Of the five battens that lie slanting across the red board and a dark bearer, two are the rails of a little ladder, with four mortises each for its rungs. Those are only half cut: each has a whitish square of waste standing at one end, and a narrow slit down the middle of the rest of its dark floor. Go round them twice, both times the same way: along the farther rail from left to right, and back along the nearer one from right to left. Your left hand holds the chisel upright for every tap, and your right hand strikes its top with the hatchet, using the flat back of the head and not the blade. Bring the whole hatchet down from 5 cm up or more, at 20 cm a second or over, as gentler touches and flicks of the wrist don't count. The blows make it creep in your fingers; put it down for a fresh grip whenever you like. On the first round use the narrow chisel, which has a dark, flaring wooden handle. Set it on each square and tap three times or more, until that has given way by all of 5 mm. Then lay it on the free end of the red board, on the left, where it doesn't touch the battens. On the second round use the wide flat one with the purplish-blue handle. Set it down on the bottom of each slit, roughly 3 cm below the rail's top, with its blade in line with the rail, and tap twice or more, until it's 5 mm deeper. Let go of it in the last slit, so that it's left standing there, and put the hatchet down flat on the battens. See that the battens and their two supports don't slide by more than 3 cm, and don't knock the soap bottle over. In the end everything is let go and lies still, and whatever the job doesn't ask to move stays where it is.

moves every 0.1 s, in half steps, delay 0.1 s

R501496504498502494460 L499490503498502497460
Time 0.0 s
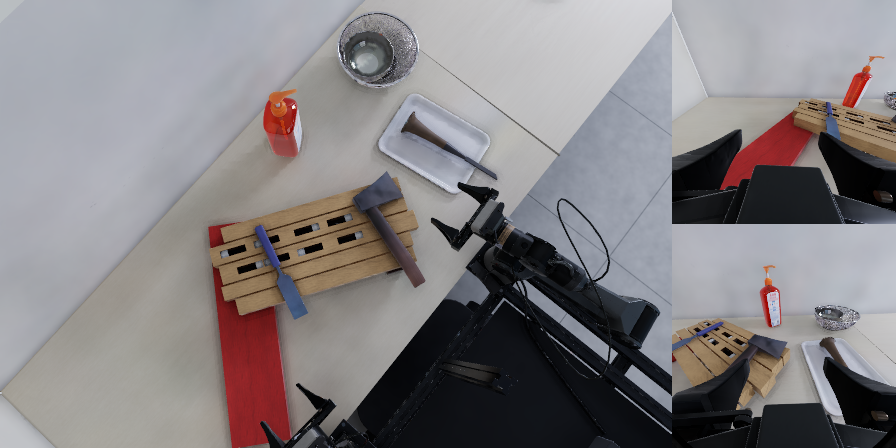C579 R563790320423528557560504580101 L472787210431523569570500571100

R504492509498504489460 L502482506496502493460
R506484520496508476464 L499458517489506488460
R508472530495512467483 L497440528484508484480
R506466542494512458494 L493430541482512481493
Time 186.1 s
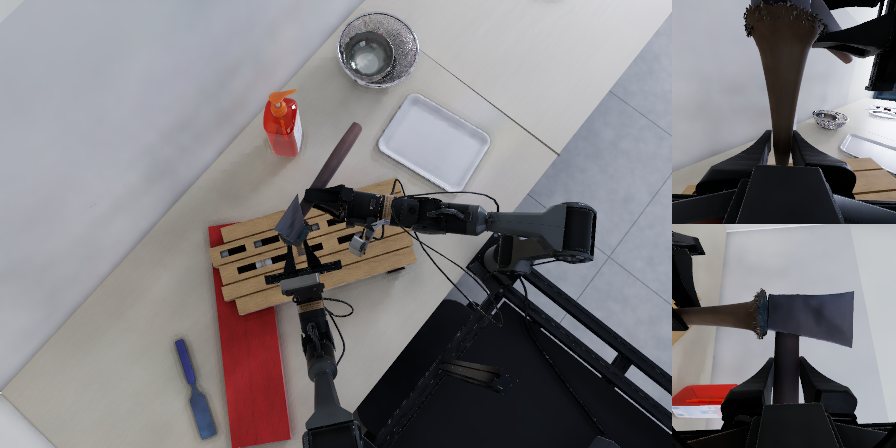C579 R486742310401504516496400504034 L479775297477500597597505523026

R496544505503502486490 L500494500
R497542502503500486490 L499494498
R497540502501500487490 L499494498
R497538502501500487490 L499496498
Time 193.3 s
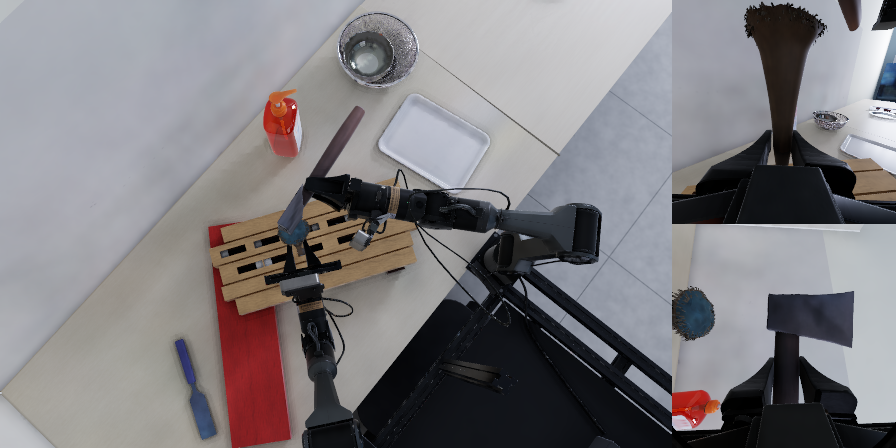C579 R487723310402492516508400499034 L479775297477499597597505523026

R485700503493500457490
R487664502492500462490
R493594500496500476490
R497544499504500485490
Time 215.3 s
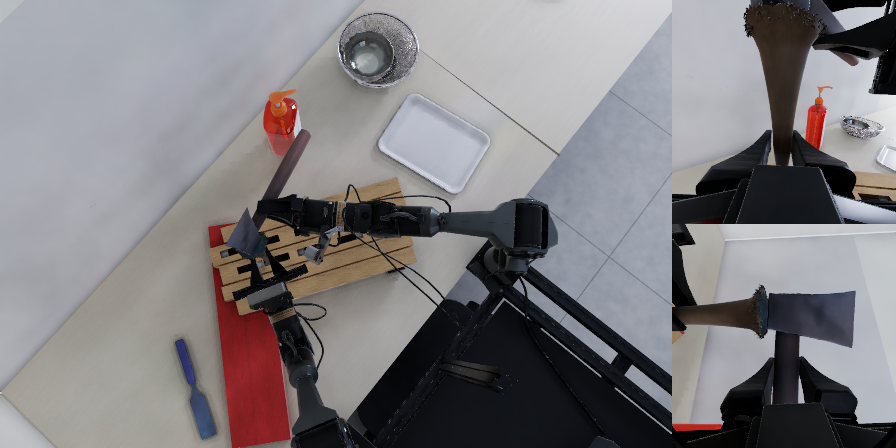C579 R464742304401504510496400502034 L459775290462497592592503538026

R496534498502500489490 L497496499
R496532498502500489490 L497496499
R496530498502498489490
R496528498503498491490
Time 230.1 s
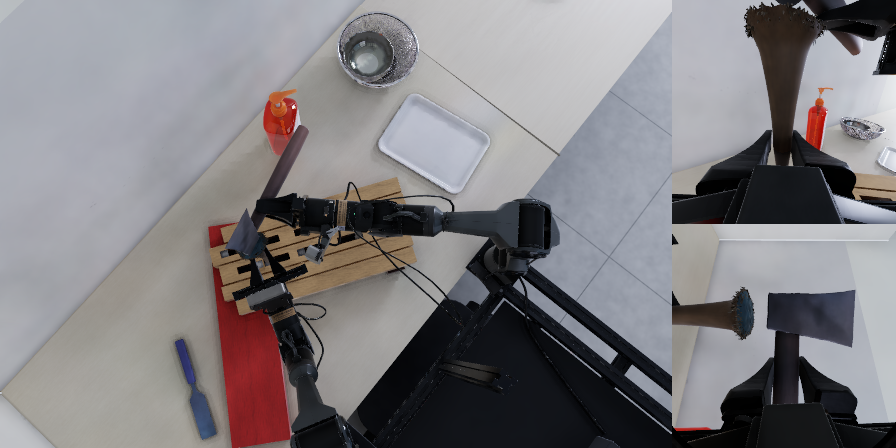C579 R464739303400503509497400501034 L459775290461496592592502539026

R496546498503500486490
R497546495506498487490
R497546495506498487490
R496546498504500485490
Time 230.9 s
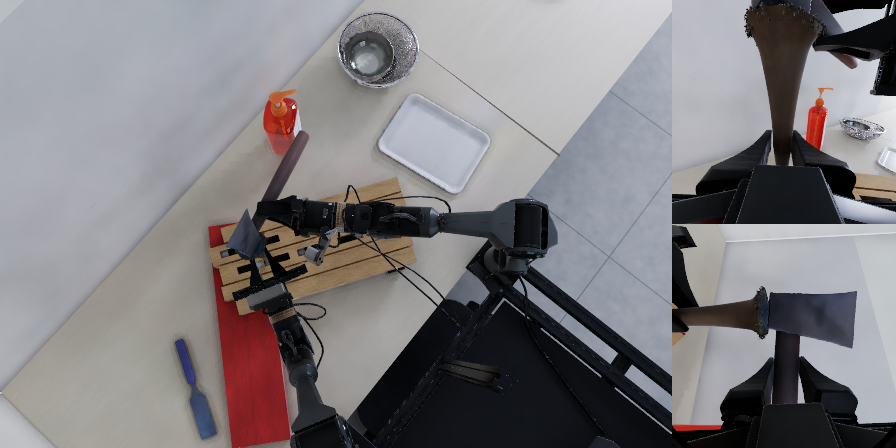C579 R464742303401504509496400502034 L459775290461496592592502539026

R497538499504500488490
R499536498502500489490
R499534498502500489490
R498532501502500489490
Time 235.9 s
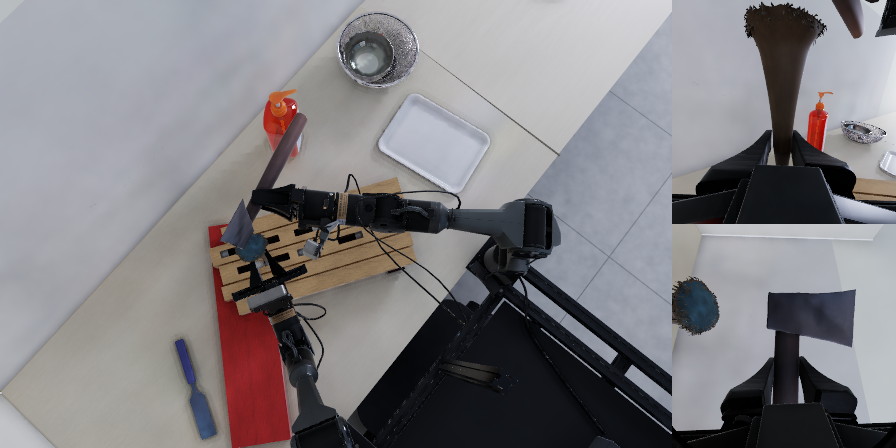C579 R465720304401494510506400499034 L459772290461492592592503539026

R516428513502504513490 L506448484512500504490
R509462513501504502490 L508448483512500504490
R505486511501504494490 L506452484509500503490
R504502509501502490490 L505470489506500501490
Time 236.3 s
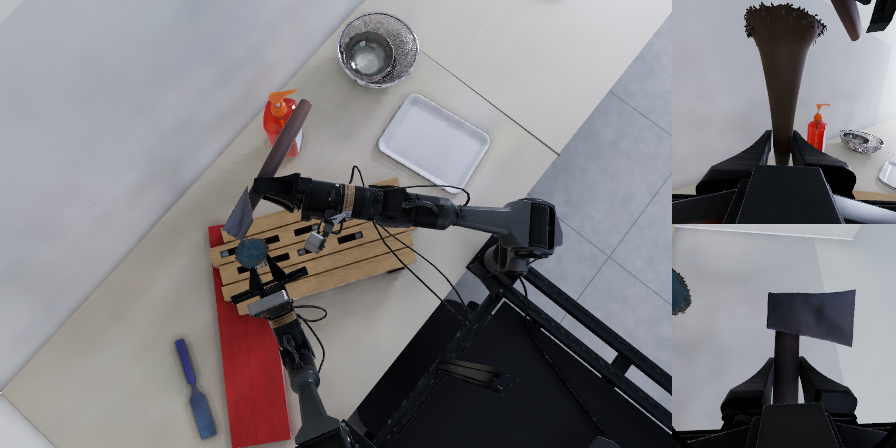C579 R467709306401490511510401499034 L460764288461485591592503539026

R502506511499502488490 L503484493
R505506511498504487490 L501496497
R508500512499504488490
R509498511501504490490
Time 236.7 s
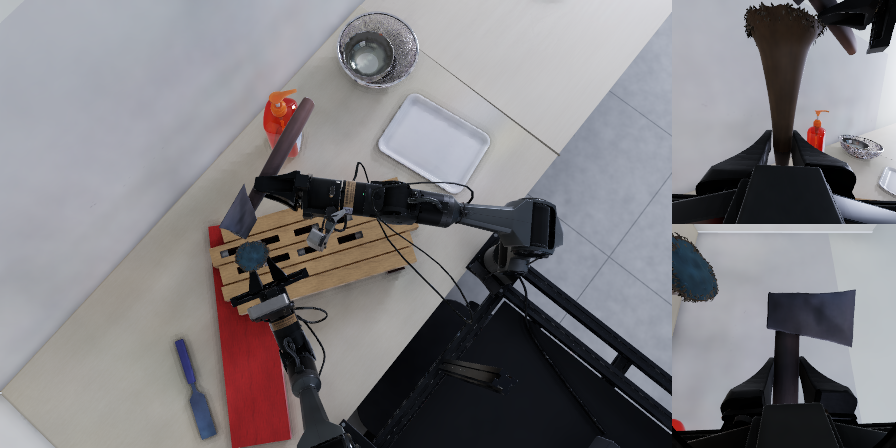C579 R468712307401501512499400500034 L460761287462482591592503540026

R509496511501504490490
R511494509499502491490
R513496508499502491490
R513500508501502490490 L489506498496498498490
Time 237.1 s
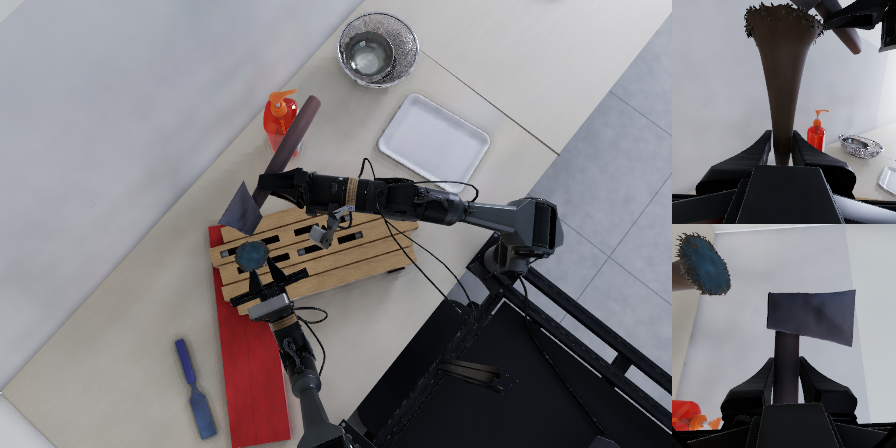C579 R470714308402511514489401502034 L460761287462482591592503540026

R512504507501502490490 L481508496496496498490
R511520505500502486490 L469518497492494496490
R509536503501502483490 L463526498489492495490
R509550503499500481490 L471528503489494495490
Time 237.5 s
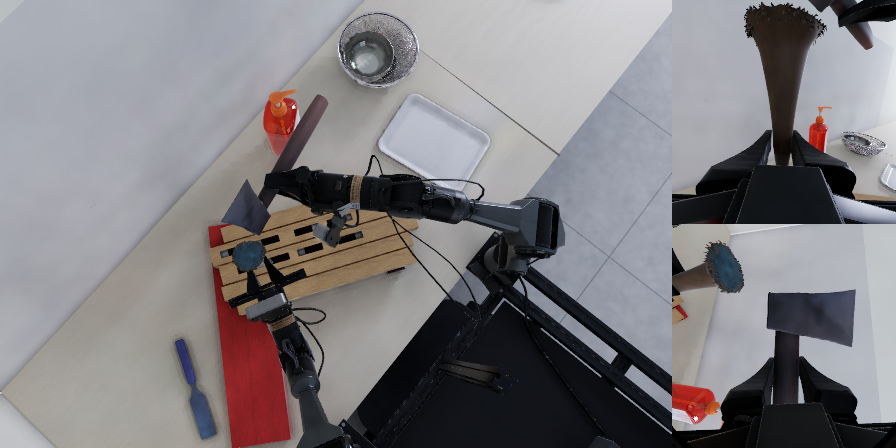C579 R472717309403521514479402503034 L458763286460486590591503541026

R507552503499500484490 L481526508492496496490
R502552503499500484490 L488522511495498496490
R498544501499500488490 L488518511
R498536501499500491490 L489512509
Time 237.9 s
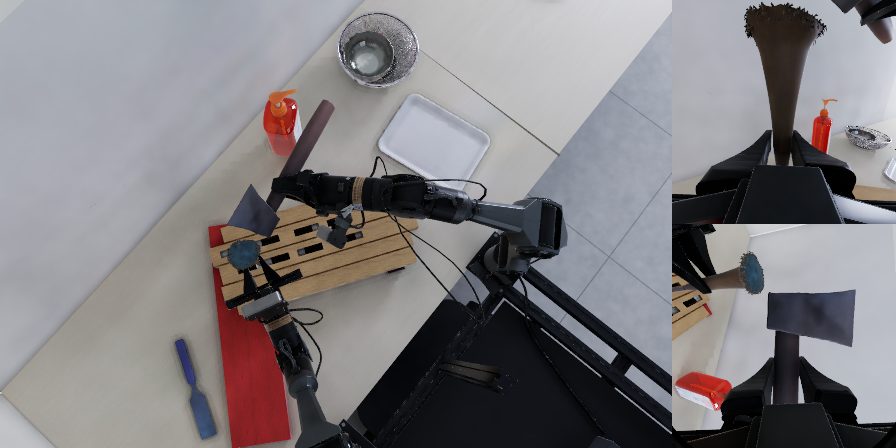C579 R475724309406532514468405504034 L456767286458491590591503542026

R498530501499500496490 L490506507
R498524501499500496490 L490502507
R498520501 L490502507
R497520499501500497490 L490502507
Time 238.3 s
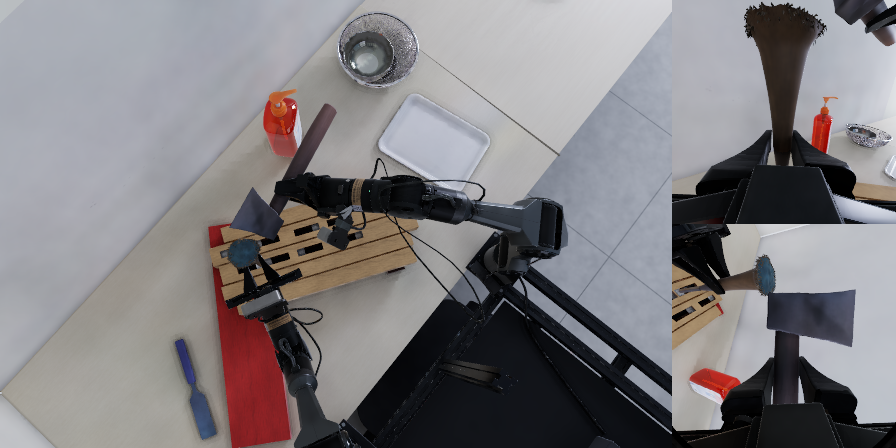C579 R476729309408537514463407505034 L456768286458492590591503542026

R497518499 L492500506500500500490
R496516501501500497490 L492498506
R496514501 L492498506
R496510501 L493500504
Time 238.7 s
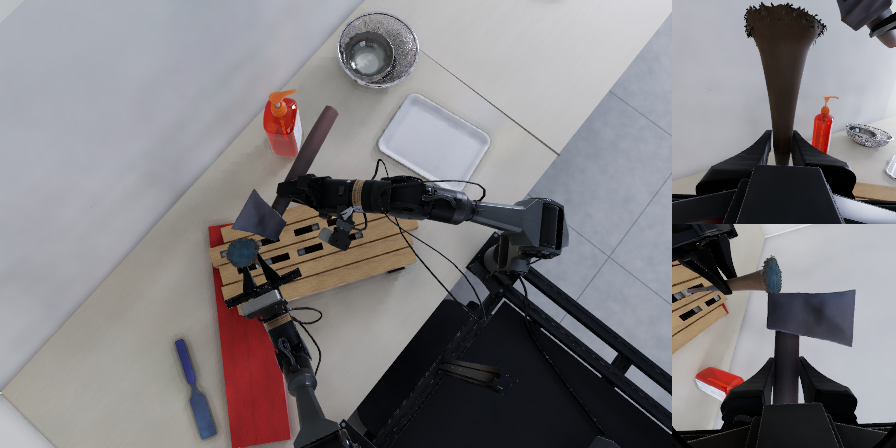C579 R477731309409540514460408505034 L455768287458493590590503543026

R493506500 L495502503
R493504500
R493504500
R493504500
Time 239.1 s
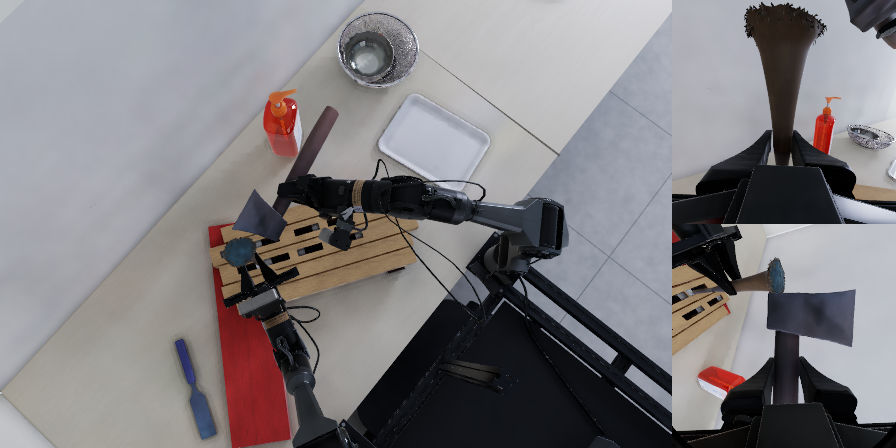C579 R477731309410541514459409506034 L454768287457492590590502543026

R493504500
R493500500
R494496499
R497496499
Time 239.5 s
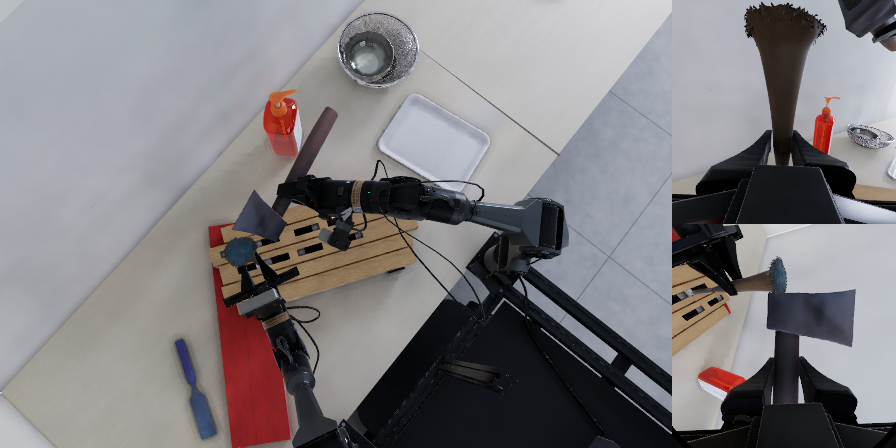C579 R477732309410540514460409506034 L455768287458492590590503543026

hold
hold
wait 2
R489498498501498504490
R481492496502498511490 L500502500
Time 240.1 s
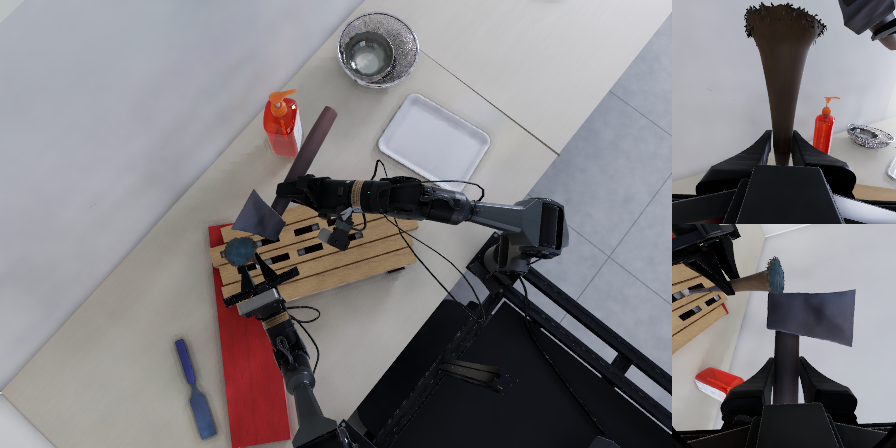C579 R476732309409539514461408505034 L455768287458492590590503543026

R463482491504496524490 L500506500
R448476487503496534490 L498510501498498501490
R456486488503496527490 L498508501
R460484483502496528490 L499508503
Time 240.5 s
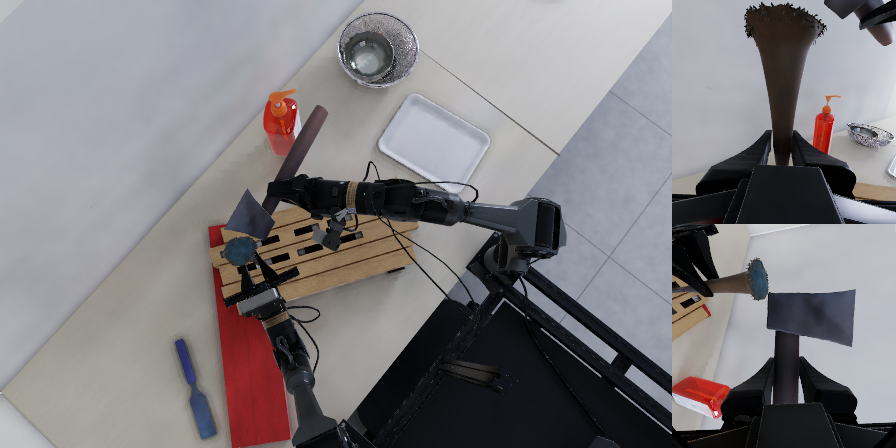C579 R471728309405527514473404503034 L454770287458494590590503543026

R466482485502496528490 L499510503498498501490
R466476485501496531490 L498510504
R477480487501496523490 L497504502
R482482488502496521490 L497502502
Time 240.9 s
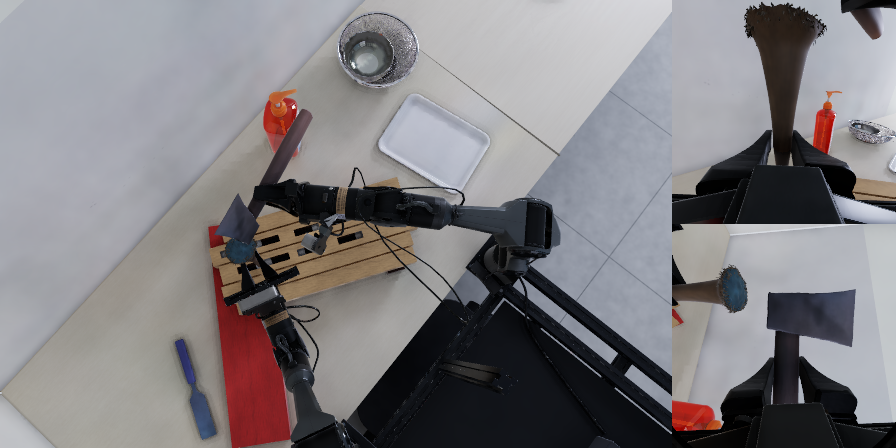C579 R465727307402513512487401500034 L454772288458496590590503543026

R487482487501496519490 L498500501502498499490
R487482487502496521490 L498500501
R487482487501496519490 L498500501
R489484488501498519490 L498502501
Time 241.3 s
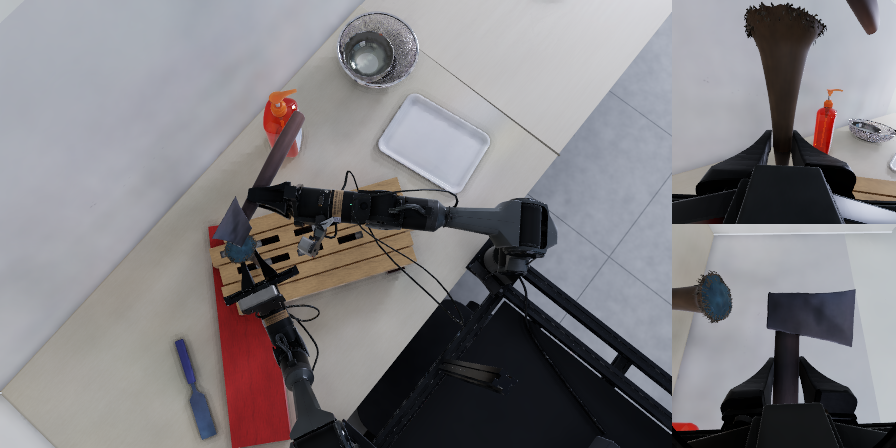C579 R463724305401503510497400499034 L454773288457496590590503543026

R489484488499498517490 L498504501500498500490
R491484487501498519490 L498504501
R494488492499498513490 L498504501
R497490495498498508490 L498504501
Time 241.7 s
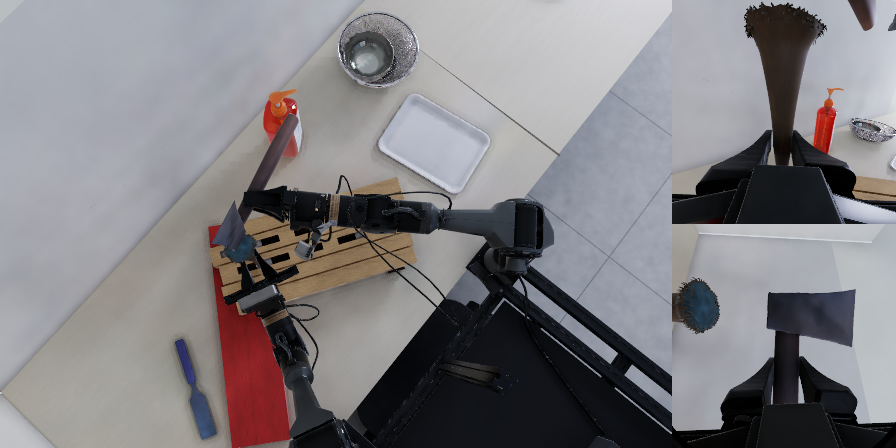C579 R461723303401494509506400498034 L454774289457497590590503543026

R499494498
R500496500
R500496500
R500496500
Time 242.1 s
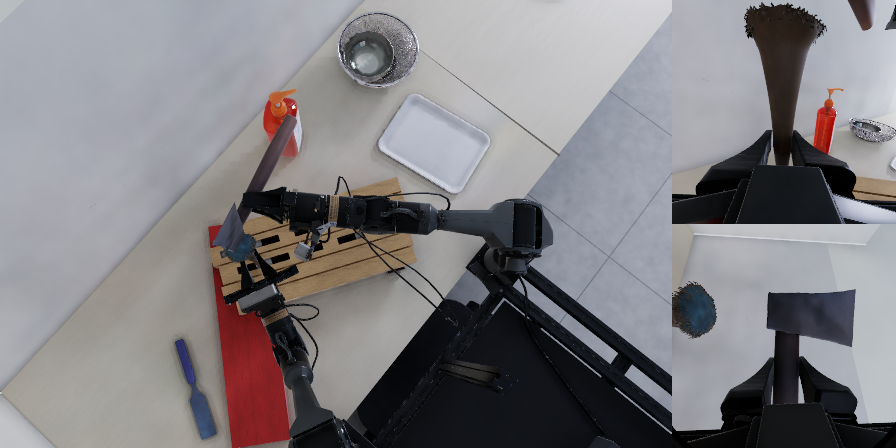C579 R460722303401492508508400498034 L454774289457496590590503543026

hold
hold
hold
hold
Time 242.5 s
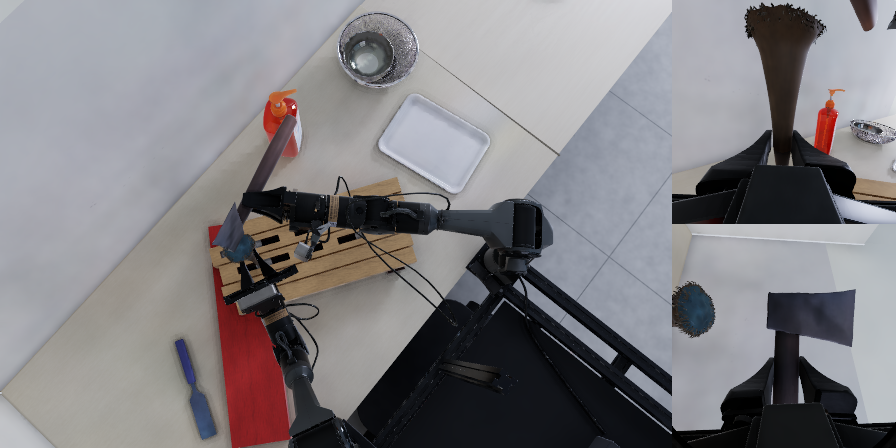C579 R460722303401492508508400498034 L453774289456496590590503544026

R488556501499500488490
R474662498498498468490
R473710496497498456490
R479674497498498461490
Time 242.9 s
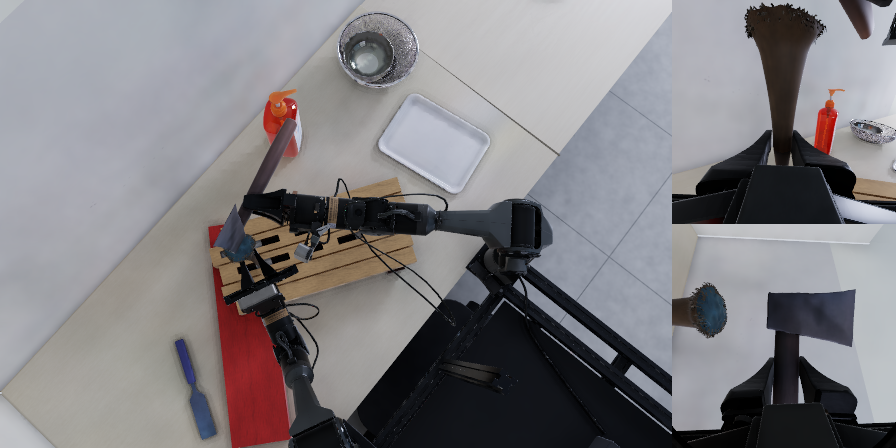C579 R460730302400496508504400499034 L453774289456496590590503544026

R487610499499500474490
R498548497504500485490 L502494499
R498546497509500484490 L502494499
R498548497506500484490 L502494499
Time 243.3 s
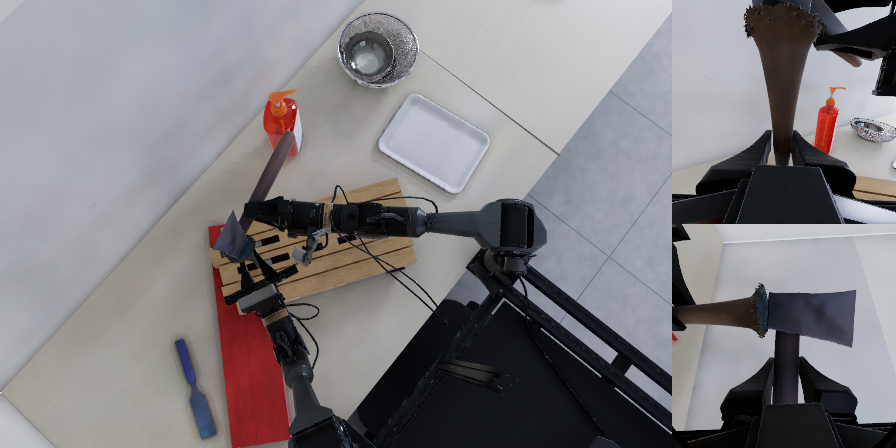C579 R458742303400504508497400503034 L453775289456497590590503544026

R498548497506500484490 L502494499
R498546497504500485490 L502494499
R498544497504498485490 L503496501
R498542497503498486490 L500496500
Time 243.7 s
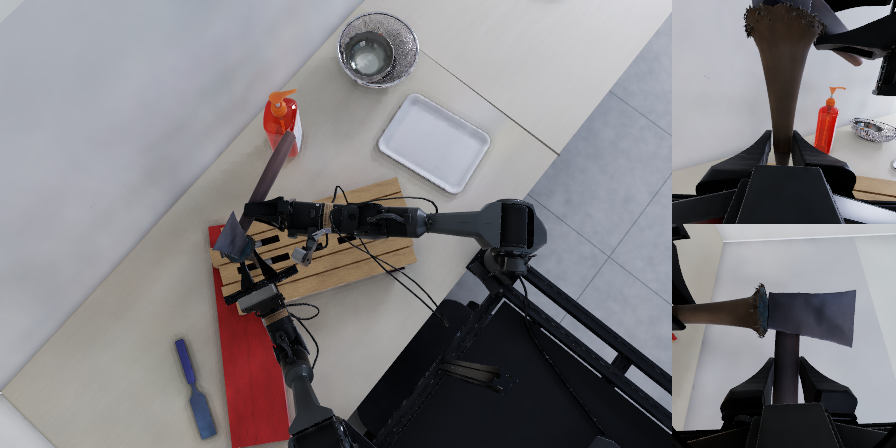C579 R458742303400504508497400502034 L453775289456497590590503544026

R499540498503500486490 L500496500
R499538498504500488490 L500496500
R498536497504500488490 L500496500
R496534498502498489490 L499496498
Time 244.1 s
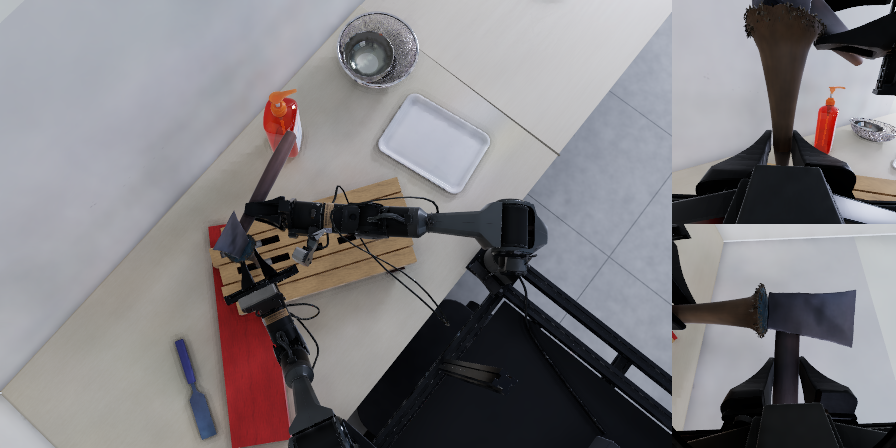C579 R459742303400504508496400502034 L453775289456497590590503544026

R496534498502498489490 L499496498
R496532498502500489490
R496530498503500491490
R496528498503500491490
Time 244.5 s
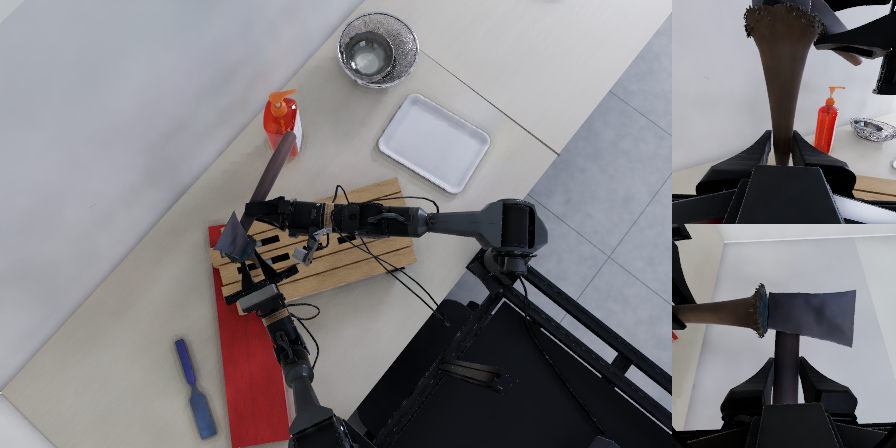C579 R459742303400504508496400502034 L454775289456497590590503544026

R496526498502500492490
R497524499502500492490
R497524499503500493490
R497522499503500493490
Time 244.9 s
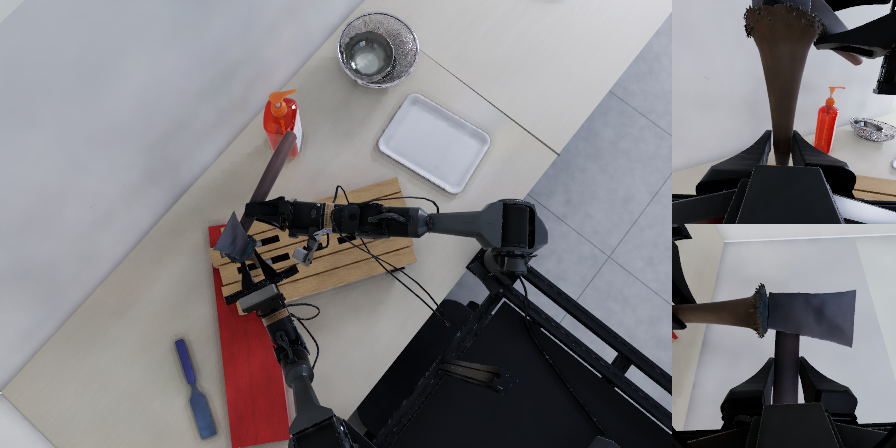C579 R459742303400504508496400502034 L454775289456497590590503544026

R497520499503500493490
R497520499501500494490
R497520499
R497518499
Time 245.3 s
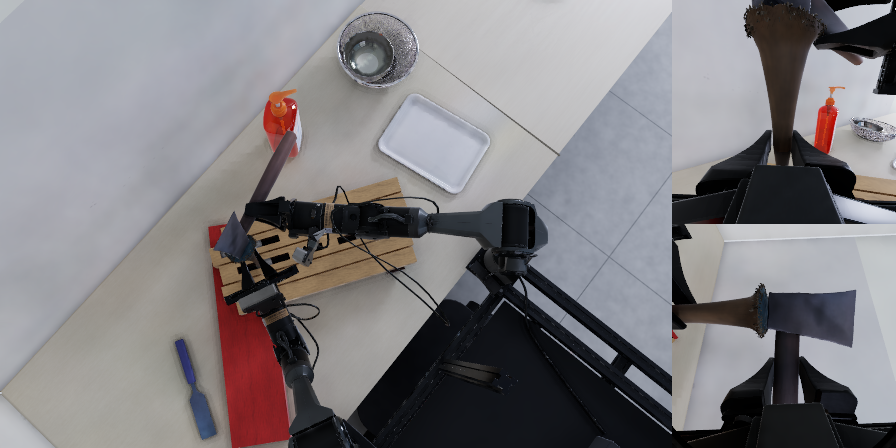C579 R459742302400504508496400501034 L454775289456497590590503544026

R497516499
R497516499
R497516499
R497516499
R497514499
R497514499
R497516499
R497514499
R497514499
R497514499
R497514499
R500486500501500502490 L498504501
R498458501503500508490 L500512500
R501432502502500513490 L500510500
R504410502501500519490 L501508502
R507396503501500526490 L499508503
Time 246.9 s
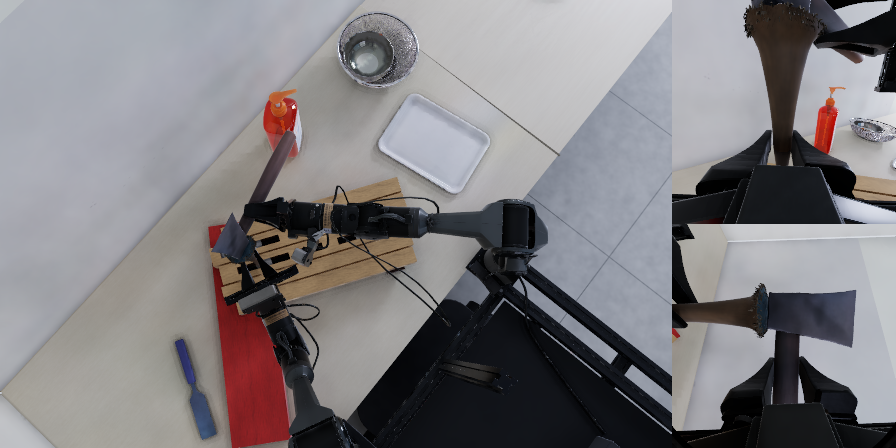C579 R459742302401507508493400500034 L453775288456497590590503544026

R509386503500500529490 L499508503
R509384503498500533490 L499508503
R512376504497500536490 L499508503
R515368504495500539490 L501508502
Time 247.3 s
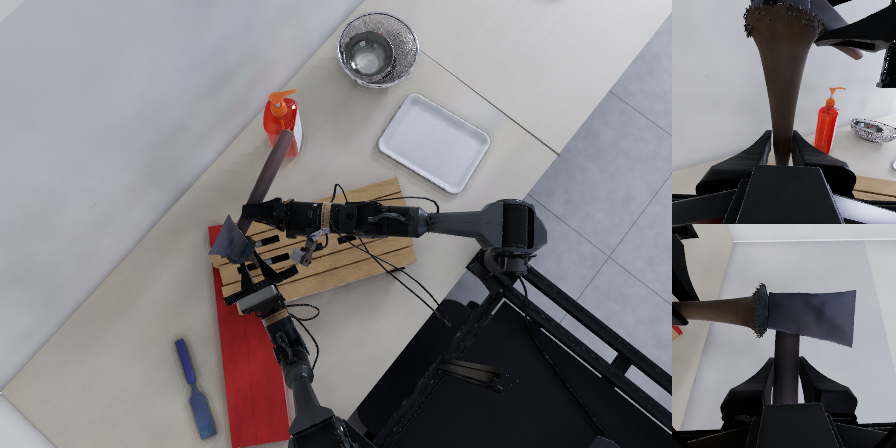C579 R458741302401509508490400497034 L453775288456497590590502544026

R518364505493500541490 L501506502
R521358505493500543490 L501506502
R521354505491500544490 L501506502
R521356505491500544490 L501506502
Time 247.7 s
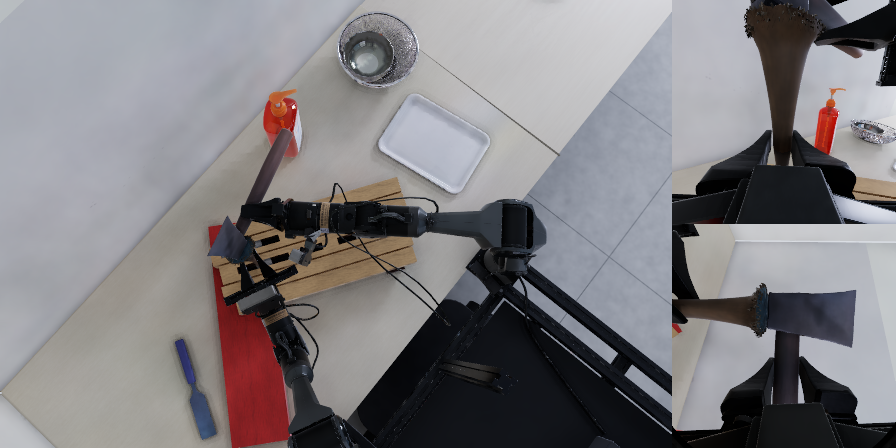C579 R457741302401510507490401495034 L453775288456496590590502544026

R522358504490500543490 L501506502
R522358504488500544490 L501506502
R521358505488500544490 L501506502
R522358504490500546490 L501504502
